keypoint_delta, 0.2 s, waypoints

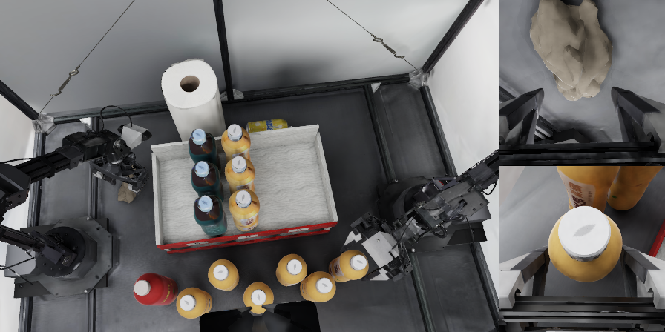R 229 917 90, -54 76 -36, -56 0 83, 70. L -368 1026 315, -11 96 -26, 93 1 -36, 69. Camera 1062, -2 94 34, 100 2 0

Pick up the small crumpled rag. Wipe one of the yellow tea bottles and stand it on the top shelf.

L497520496497499496498498497
